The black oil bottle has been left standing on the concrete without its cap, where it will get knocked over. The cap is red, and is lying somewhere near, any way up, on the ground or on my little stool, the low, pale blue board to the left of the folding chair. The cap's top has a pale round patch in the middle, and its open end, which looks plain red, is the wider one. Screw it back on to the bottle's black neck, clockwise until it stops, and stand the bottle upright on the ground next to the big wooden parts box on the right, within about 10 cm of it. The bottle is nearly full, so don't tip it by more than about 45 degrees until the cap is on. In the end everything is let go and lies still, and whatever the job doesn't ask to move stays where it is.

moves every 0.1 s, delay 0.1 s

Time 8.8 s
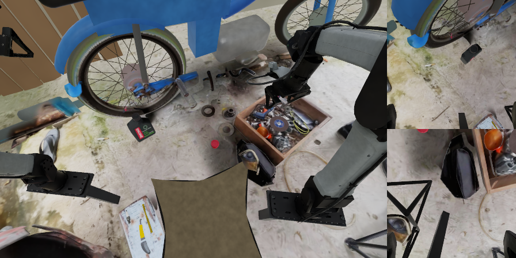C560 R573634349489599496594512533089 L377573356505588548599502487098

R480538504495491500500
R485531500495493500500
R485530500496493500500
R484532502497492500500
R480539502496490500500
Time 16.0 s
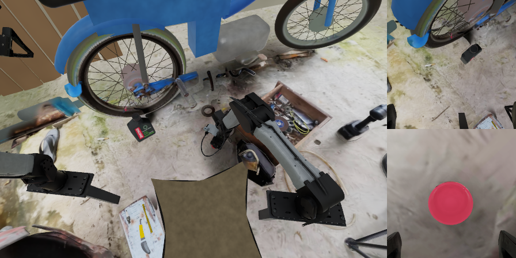C560 R526740362484598509552501585081 L377573356505588548599502487098

R494524503500501500495
R495524503
R496522502
R496518503
R496516504
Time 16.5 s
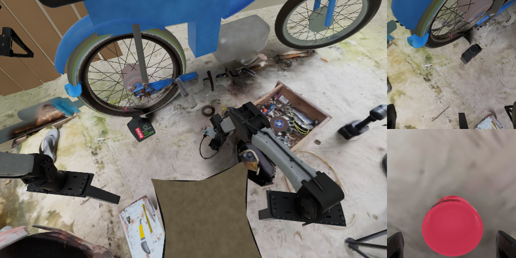C560 R523750363484598508551501586077 L377573356505588548599502487098

R497512504
R498509503
R499504502
R499501502
R499499502
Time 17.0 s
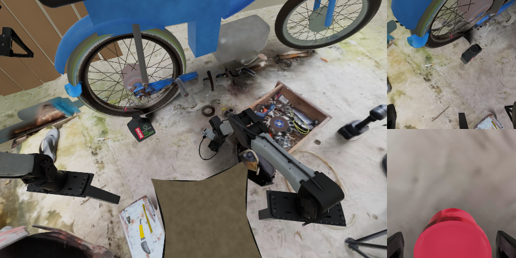C560 R523754363484598509551501586077 L377573356505588548599502487098

R500499502
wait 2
R500500502500502500460
R500499502500501500460
R500499502500501500460
R501500500500501500460
